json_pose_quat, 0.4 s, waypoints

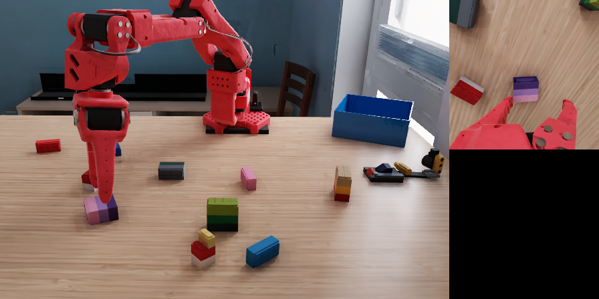R 258 -148 39, 16 -9 -98, 91 40 11, 55. Camera 652 -14 245, -92 -1 -40, -1 100 0
{"arm": {"position": [0.258, -0.148, 0.039], "rotation": [0.092, 0.548, 0.831, 0.005], "gripper": 0.055}}

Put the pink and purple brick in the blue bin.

{"arm": {"position": [0.258, -0.146, 0.019], "rotation": [0.072, 0.551, 0.832, 0.004], "gripper": 0.037}}
